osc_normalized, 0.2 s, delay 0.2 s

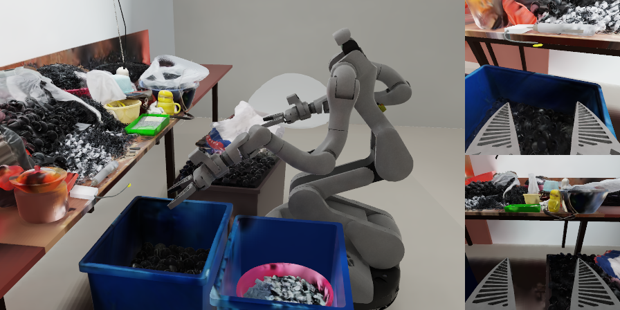R 345 -255 11, 94 1 -34, 1 -100 1, 119. L 613 513 -70, 78 23 -57, 28 -96 0, 119. Base. Camera 152 1973 651, 15 -93 -34, -99 -16 0

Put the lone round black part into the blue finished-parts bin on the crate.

[0.000, 0.000, 0.000, 0.000, 0.000, 0.000, -0.98, 0.000, 0.000, 0.000, 0.000, 0.000, 0.000, -1.00, 0.000, 0.000, 0.000]
